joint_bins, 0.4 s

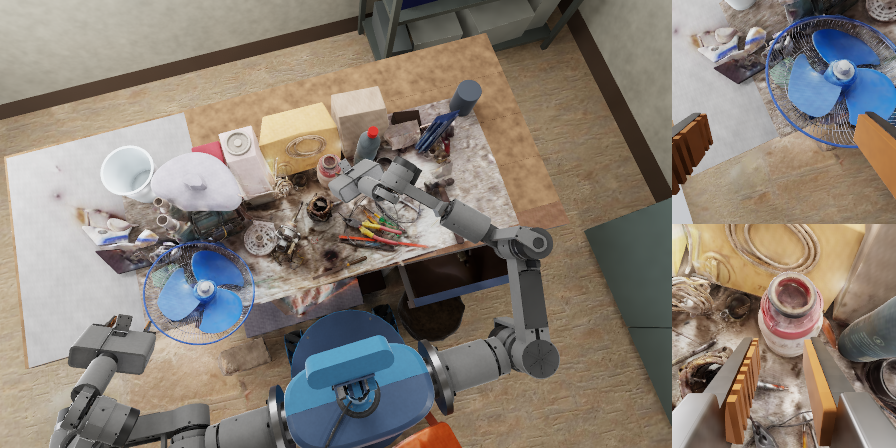R joints 27 79 -56 79 63 30, 590 -135 212, 58 20 -79, 33 -94 0, 21. L joints -81 18 -114 -112 117 -16, 308 457 393, 50 4 -86, -41 -87 -28, 68. Camera 175 3 1348, 23 -7 -97, -28 -96 0

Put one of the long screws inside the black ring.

128 128 128 128 128 128 74 206 170 132 174 74 104 255
